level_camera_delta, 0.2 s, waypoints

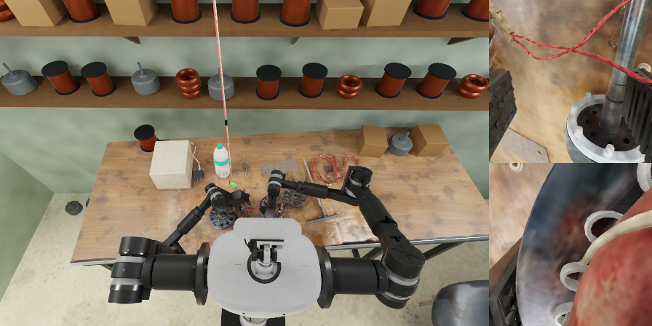R 120 1292 559, 1 100 0, 28 0 96, 32. L -14 1283 623, 53 84 13, -84 54 -2, 52. Camera 1380, -1 82 57, 100 1 0

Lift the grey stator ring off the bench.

R499476508489515504468 L501495500500500492501
